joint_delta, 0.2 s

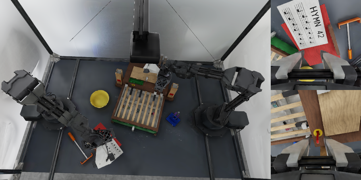R joints -29 4 18 1 66 -2, 162 -151 144, -2 4 -100, 91 -42 -3, 30. L joints -31 2 19 8 71 32, -155 163 143, 10 -1 -99, -41 91 -5, 40. Camera -283 6 998, 43 0 -90, 4 -100 2

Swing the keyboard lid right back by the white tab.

R500500500500500500499 L435542453565553600501
